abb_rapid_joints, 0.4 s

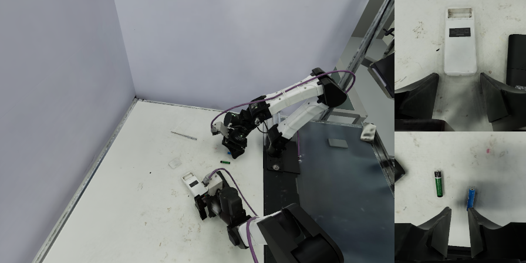R joints 14 61 30 -38 1 15, 184 -251 36, 37 7 -93, 1 -100 -8, 26. L joints -53 105 33 45 -8 -4, 273 -18 22, 64 -62 -44, -70 -72 0, 71. Camera 234 381 826, 12 -67 -73, -98 -19 1
T_ROB_R: MoveAbsJ [14.2,60.5,30.2,-38.2,1.2,14.9], vmax, fine, tool0;
T_ROB_R: g_MoveTo 26.0;
T_ROB_L: MoveAbsJ [-53.0,105.0,33.2,45.3,-7.9,-4.1], vmax, fine, tool0;
T_ROB_L: g_MoveTo 71.4;

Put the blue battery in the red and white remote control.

T_ROB_R: MoveAbsJ [12.4,61.3,30.6,-33.9,4.8,13.5], vmax, fine, tool0;
T_ROB_R: g_MoveTo 26.7;
T_ROB_L: MoveAbsJ [-51.8,107.2,35.0,52.7,-6.5,-3.2], vmax, fine, tool0;
T_ROB_L: g_MoveTo 71.7;
